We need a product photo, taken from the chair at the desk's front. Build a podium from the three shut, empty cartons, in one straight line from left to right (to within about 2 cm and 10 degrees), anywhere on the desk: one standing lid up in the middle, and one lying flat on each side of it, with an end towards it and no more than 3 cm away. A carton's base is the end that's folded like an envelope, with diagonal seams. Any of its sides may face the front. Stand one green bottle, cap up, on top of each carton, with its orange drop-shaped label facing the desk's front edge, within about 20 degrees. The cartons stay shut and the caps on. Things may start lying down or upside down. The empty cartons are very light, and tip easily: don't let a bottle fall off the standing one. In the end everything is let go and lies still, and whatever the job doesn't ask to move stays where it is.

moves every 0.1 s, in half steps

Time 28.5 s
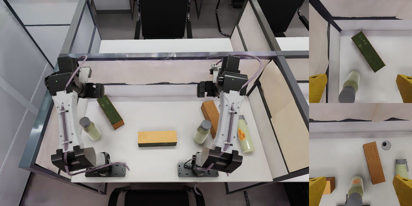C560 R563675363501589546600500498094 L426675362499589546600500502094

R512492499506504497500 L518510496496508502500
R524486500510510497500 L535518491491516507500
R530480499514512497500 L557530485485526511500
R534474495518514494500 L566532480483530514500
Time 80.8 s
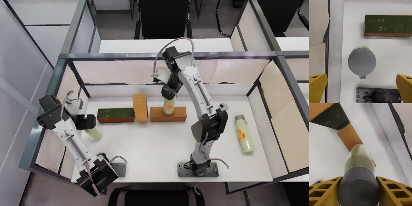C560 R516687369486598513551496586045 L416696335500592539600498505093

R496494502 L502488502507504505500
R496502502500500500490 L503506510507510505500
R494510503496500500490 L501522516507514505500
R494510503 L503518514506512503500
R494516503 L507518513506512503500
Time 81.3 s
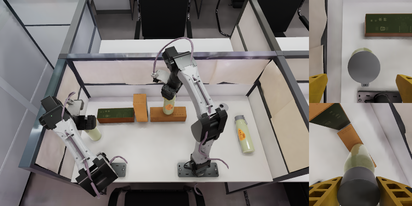C560 R516688369486598512551497586045 L415700336500592540600499503093

R496516500496500500490 L506516518506510503500
R496516498 L507518515506510501500
R498512498 L507508511506508501500
R498510498 L507506511506506501500
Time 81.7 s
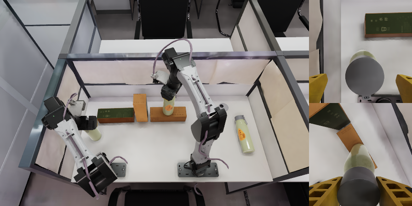C560 R516690370486598511551498586045 L415704338500592540600499501093

R498506498 L507506513506506503500
R498504498 L507508513506504501500
R498504498 L505506510506504501500
R498504498 L503504510
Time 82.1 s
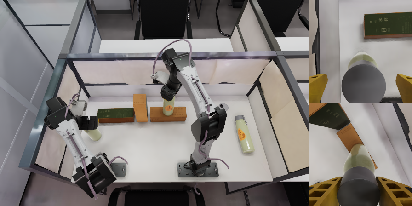C560 R516691370486599510551498586045 L415706339501592540600499499093

R500504496498500500490 L505504510
R500504496 L505500510
R500504496 L505496506
R500504496 L503494506
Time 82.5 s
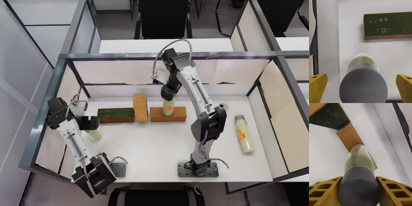C560 R516691370486599510551498586045 L415707340501591540600499499093

R500504496 L503494506
R500504496 L503492506
R500504496 L504492504
R500504496 L504492504
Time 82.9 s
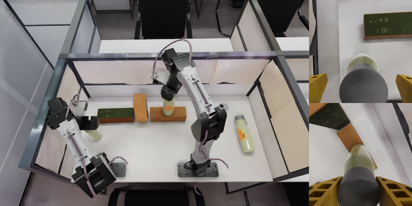C560 R516691370486598511551498586045 L415707340501591540600499499093

R500504496 L505492506
R500504498 L505492506
R500504498 L502492504
R500504498 L502492504
R500504498 L502492504
R500504498 L502492504
R500504498 L502492504
R500504498 L502492504
R500504498 L502492504
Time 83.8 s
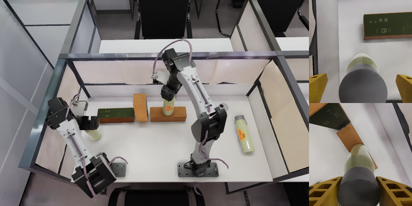C560 R516691370486598511551498586045 L415707340501591541600499499093

R500504498 L502492504
R500504498 L502492504
R500504498 L504494502
R500504498 L502496502
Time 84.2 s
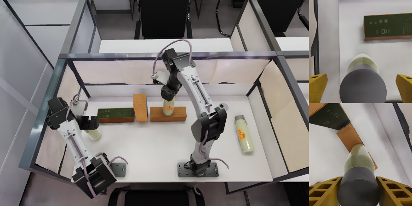C560 R516691370486598511551498586045 L415707340500591542600500499093

R500504498 L502496502
R500504498 L502498502
R500504498 L502498502
R500504498
R500504498
R500504498498500498540 L502498502500500500460
R500504498498500498540 L502498502500500500460
